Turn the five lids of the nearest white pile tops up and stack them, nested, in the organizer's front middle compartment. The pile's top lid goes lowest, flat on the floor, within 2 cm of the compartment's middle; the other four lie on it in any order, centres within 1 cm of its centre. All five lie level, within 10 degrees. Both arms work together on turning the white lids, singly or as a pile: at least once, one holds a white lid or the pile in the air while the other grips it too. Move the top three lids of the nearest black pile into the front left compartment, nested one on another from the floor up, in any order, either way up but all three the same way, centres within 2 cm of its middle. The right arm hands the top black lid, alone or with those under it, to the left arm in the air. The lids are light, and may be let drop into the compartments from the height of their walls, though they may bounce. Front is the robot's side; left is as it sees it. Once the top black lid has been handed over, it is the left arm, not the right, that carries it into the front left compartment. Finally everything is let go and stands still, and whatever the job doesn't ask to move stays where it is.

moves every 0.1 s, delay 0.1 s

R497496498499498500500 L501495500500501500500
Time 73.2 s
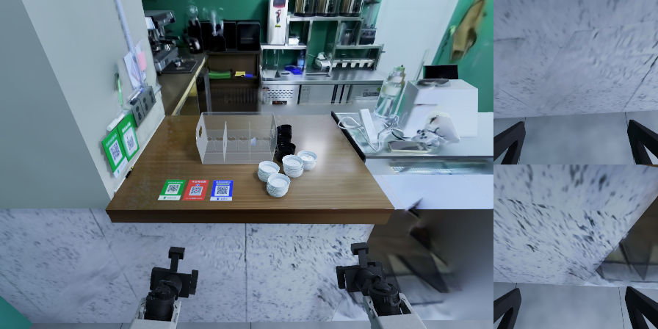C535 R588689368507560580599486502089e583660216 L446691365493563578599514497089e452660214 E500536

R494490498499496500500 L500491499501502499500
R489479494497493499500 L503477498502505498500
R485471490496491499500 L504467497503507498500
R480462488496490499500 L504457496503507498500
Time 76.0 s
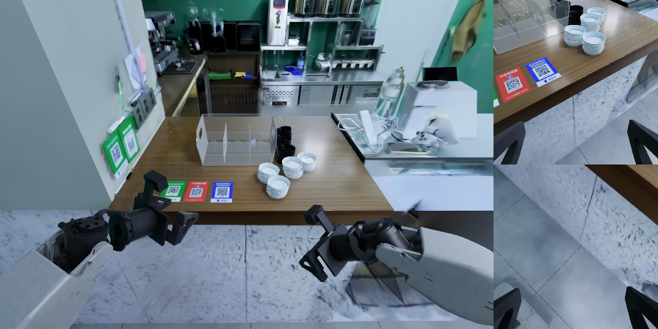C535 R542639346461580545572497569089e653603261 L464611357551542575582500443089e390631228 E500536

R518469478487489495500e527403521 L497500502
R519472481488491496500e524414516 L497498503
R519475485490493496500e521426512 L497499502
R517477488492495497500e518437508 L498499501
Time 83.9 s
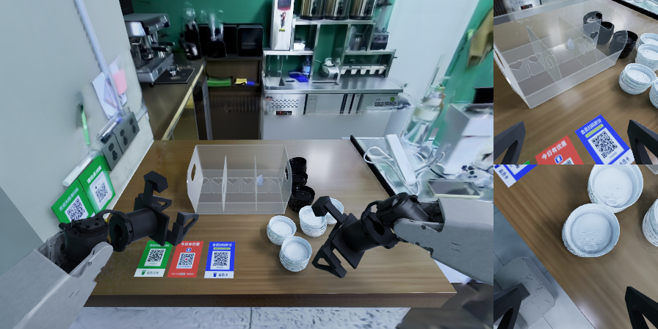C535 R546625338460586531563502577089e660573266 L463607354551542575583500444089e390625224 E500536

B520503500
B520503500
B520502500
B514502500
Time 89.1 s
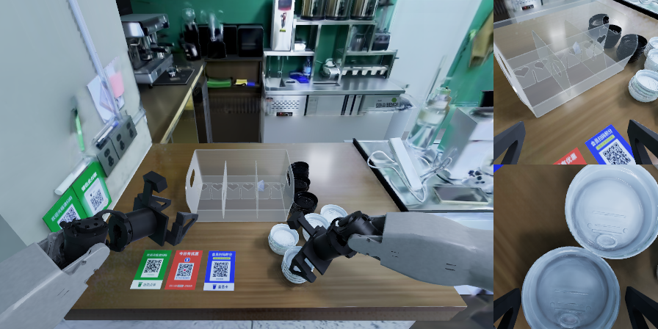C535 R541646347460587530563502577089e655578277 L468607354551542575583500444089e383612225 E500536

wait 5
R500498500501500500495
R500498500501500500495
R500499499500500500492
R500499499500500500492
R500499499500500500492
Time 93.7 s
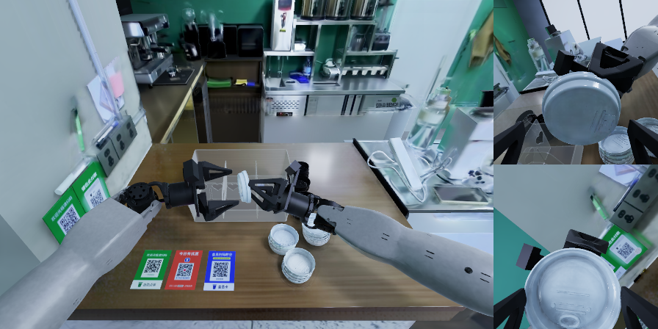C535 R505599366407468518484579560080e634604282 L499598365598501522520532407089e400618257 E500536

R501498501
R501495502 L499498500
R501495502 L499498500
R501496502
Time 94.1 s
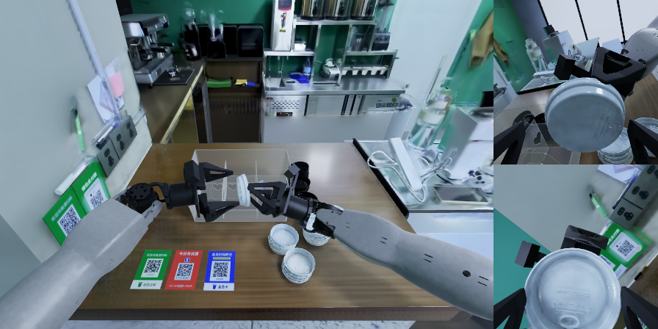C535 R505600366407468518484579559080e634605282 L499599365598500521520532407089e401618257 E500536

R501497501
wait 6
L504500499
L507502498
L506501498
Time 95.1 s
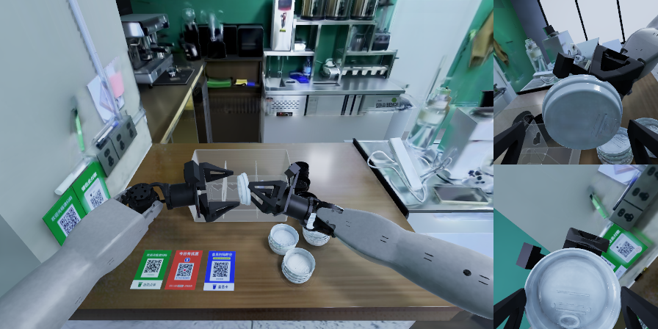C535 R505600366407468518484579559080e634604282 L499599365598500521520531407089e401618257 E500536

L507500499
L508500500
L510501499
L510500499
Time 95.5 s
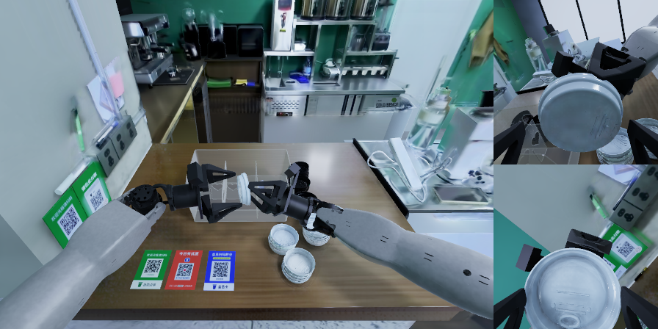C535 R505600366407468518484579559080e634604282 L501600365598500521520531407089e402619257 E500536

L508498500
L507498500
L505498500
L504498500
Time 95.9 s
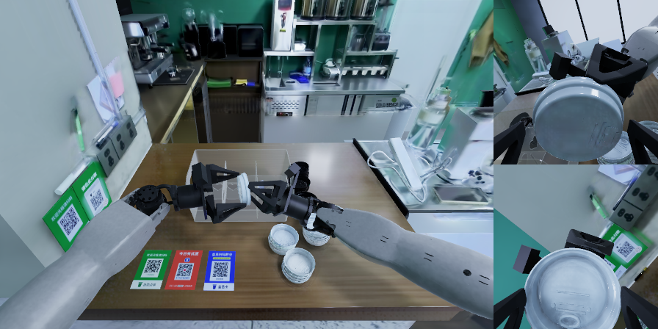C535 R505600366407468518484579559080e634604282 L504600365598500521520532407089e403619258 E500536

L502499500
L502498500
L502498499
L502499499
hold
L501498500
L501498500
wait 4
L501499500
L502498500
L505498500
L507498500
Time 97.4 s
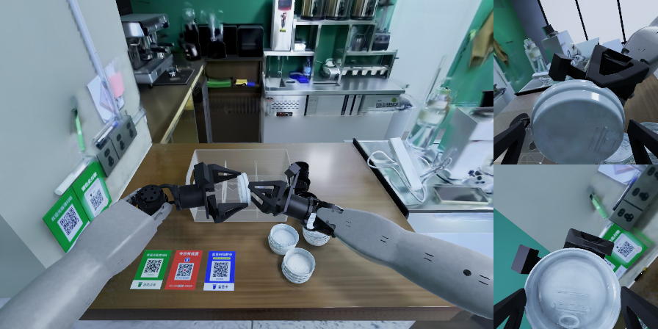C535 R505600366407468518484579559080e634604282 L505600366598500521520532407089e404620258 E500536

L507498500
L506499500
L503499500501499500495
L501499500500499500495
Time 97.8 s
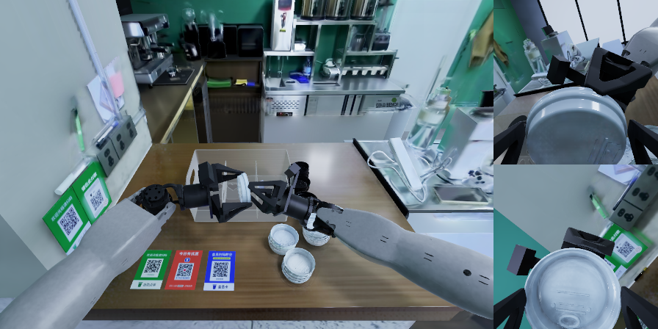C535 R505600366407468518484579559080e634604282 L507600366598500521520532407088e405620259 E500536

L500499499500500500492
L499499500500500500492
L499499501500500500492
L499499501500500500492
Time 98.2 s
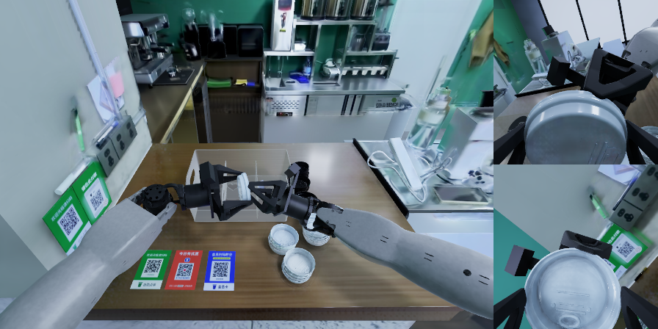C535 R505600366407468518484579559080e634604282 L507600366598500521520532408080e405620259 E500536

L499499500500500500495
L499500500500500500495
R500499500500500500514 L500499500500500500506
R500499500500500500510 L500499500
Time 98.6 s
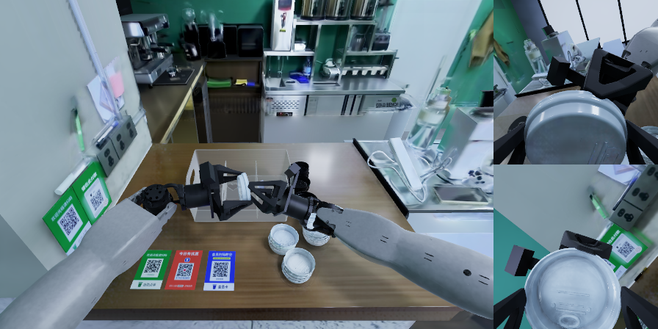C535 R505600366407468518484579559082e634604282 L507600366598500521520532408080e405620259 E500536

R499499500500500500507
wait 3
R504498501 L497499499
R507498502 L494498499
R511499503 L491499499
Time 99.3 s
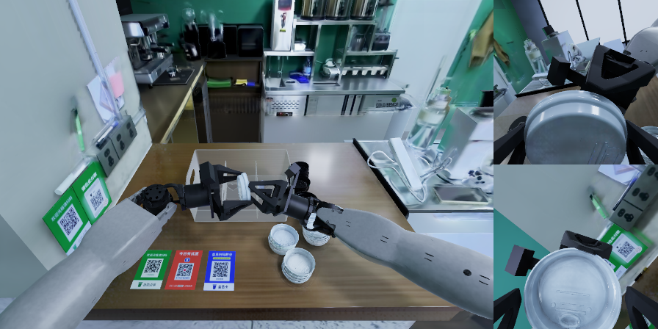C535 R506600366407468518484579559089e634604282 L507600366598500521520532408080e404620259 E500536

R513499504 L489499499
R513499501501500495500 L492501504498499506500
R512500497502500490500 L494500511497498510500
R518503492504501484500e523484489 L496497520498498516500
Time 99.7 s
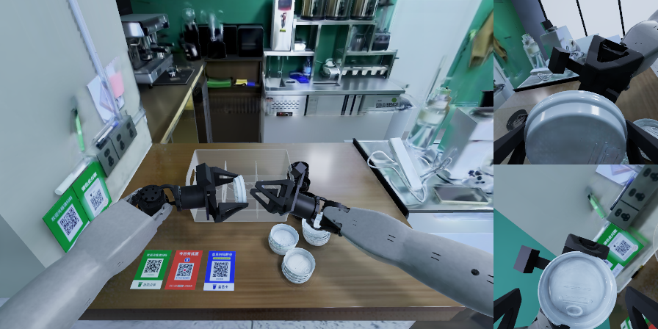C535 R510601367406472518487580559089e638602280 L505602366597505522519531407080e403618259 E500536

R523504484505500481500e529481484 L497493526498498518500
R527512481504500482500 L497493530498497518500
R529518482504500483500 L497494530498498516500
R523516485503500487500 L499496524498499513500
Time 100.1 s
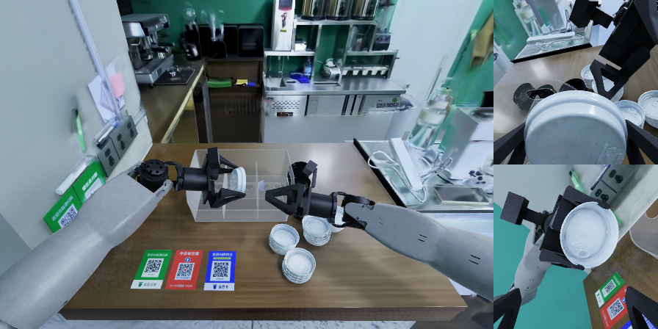C535 R519604361402494517507576564089e648596275 L503602375592530524514531406080e403610269 E500536

R521516485502500488500 L501497523498498512500
R521519484503500486500 L500500524498498513500
R520519484503500487500 L500503523498498512500
R523520485503500486500 L500503524498498513500
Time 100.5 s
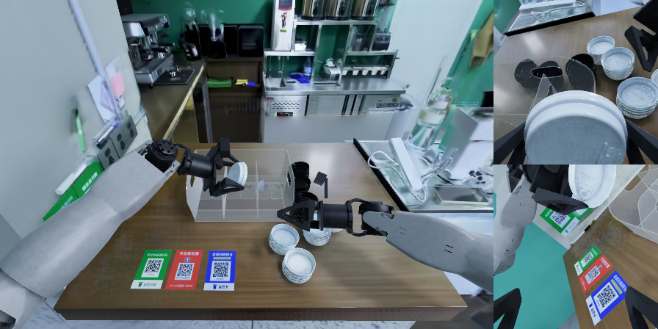C535 R527613355402512517521571567089e655591269 L502605384584548524511529405080e406603278 E500536

R524522485504500484500 L500505525497498515500
R518514488503500487500 L501503521498499512500
R518514488503500486500 L502502519498499513500
R520518486504500482500e511493486 L500509519497498517500
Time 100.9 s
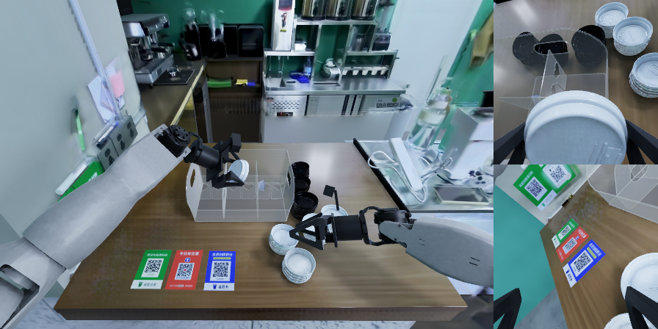C535 R535622350407532518535562570089e661586264 L502609392573565524507527404080e411597287 E500536

R518519484504500480500e510493487 L500512517497497520500e520481523
R517517487504500481500 L503507513497498519500
R515520487504499480500 L503509508496498519500
R512513490504499481500 L502509505496498519500
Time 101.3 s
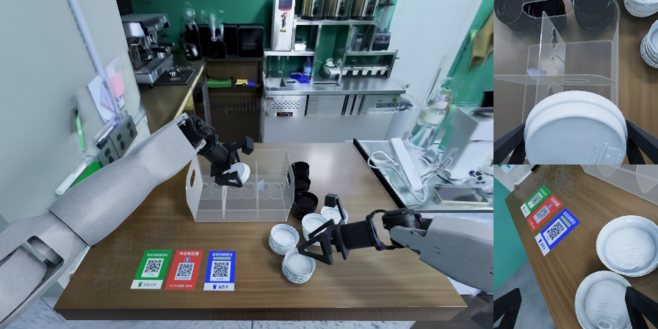C535 R543630345419555521550545574089e664583260 L501616397551584521504522403080e417590295 E500536

R508507493505500481500 L501506503497498519500
R505503496505500481500 L501504503497497519500
R501503497505499481500 L502502504497498519500
R497503499505498481500 L502501504497498519500
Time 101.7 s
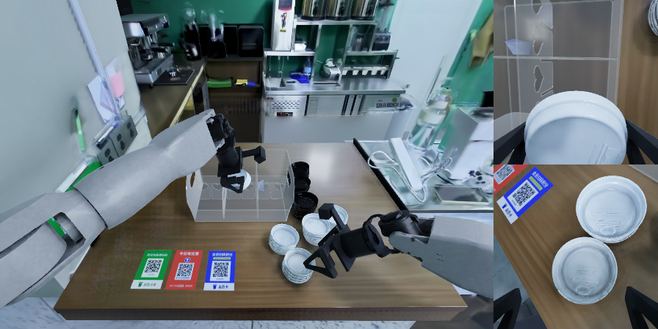C535 R548636343439575526561524575089e664581261 L500622398524596516502516401080e424582302 E500536

R493505500504498483500 L503501504498498517500
R491506502503499485500 L503501504498498514500
R492504501502499491500e491487520 L503499503499499508500
R491504499500498497500e495482516 L502499503
